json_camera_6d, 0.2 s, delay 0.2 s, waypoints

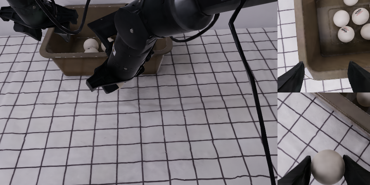R -50 -24 544, -25 35 90, 77 -49 40, 39. L -182 -124 550, 7 31 95, 99 6 -9, 57. Camera 443, -3 -69 -73
{"right": {"position": [-0.050, -0.024, 0.544], "rotation": [-0.586, -0.797, 0.145, 0.771, -0.493, 0.404], "gripper": 0.039}, "left": {"position": [-0.182, -0.124, 0.550], "rotation": [0.090, -0.948, 0.306, 0.994, 0.064, -0.093], "gripper": 0.057}}

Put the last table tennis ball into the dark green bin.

{"right": {"position": [-0.035, -0.078, 0.522], "rotation": [-0.573, -0.801, 0.173, 0.796, -0.493, 0.351], "gripper": 0.033}, "left": {"position": [-0.204, -0.114, 0.530], "rotation": [0.107, -0.948, 0.299, 0.990, 0.075, -0.116], "gripper": 0.063}}
